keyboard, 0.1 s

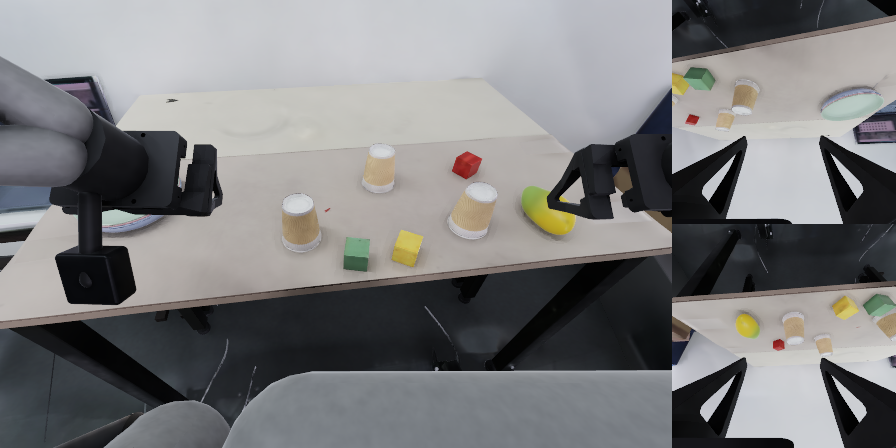R 291 223 254, -6 84 55, -100 -4 -6, 89. L -179 218 255, 3 83 56, -100 1 4, 89. Base. Camera 406, 0 72 70, 100 0 0

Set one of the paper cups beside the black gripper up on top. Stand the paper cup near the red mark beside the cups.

B 5 0 -0.1
